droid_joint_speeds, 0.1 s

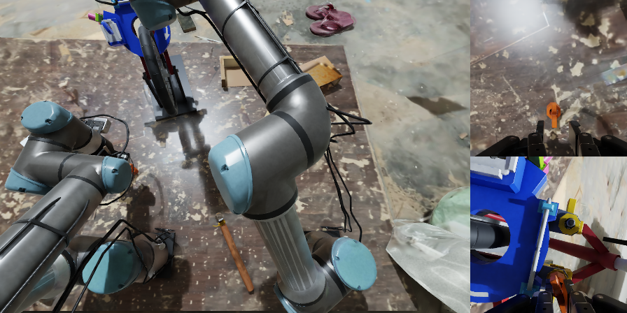R joints 122 -44 35 -127 -101 88, 764 270 425, 70 22 -68, 57 40 72, 16. L joints 84 -109 140 -121 -90 -179, 311 405 111, 0 0 -100, -13 -99 0, 33. Camera 82 12 780, 36 -3 -93, -1 -100 2

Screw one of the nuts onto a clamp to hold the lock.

[0.00, 0.00, 0.00, 0.00, 0.00, 0.00, 0.68, 0.00, 0.00, 0.00, 0.00, 0.00, 0.00, 0.62]
